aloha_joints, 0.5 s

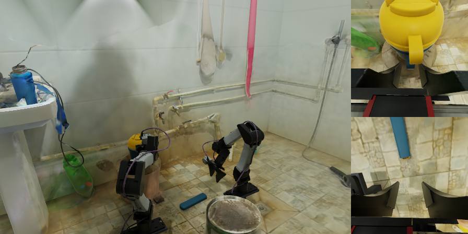R joints -1 76 32 -44 -35 -86, 183 -247 112, 4 57 -82, 100 -8 0, 68. L joints -37 57 41 -6 -32 -12, 306 184 312, 95 -5 -32, -6 -100 0, 51. Camera -817 584 958, 83 -45 -32, -48 -88 0
[-0.648, 0.996, 0.712, -0.104, -0.558, -0.206, 0.59, -0.022, 1.332, 0.566, -0.766, -0.607, -1.504, 0.78]

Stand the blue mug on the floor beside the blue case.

[-0.648, 0.995, 0.716, -0.105, -0.557, -0.205, 0.10, -0.022, 1.332, 0.566, -0.766, -0.607, -1.504, 0.78]
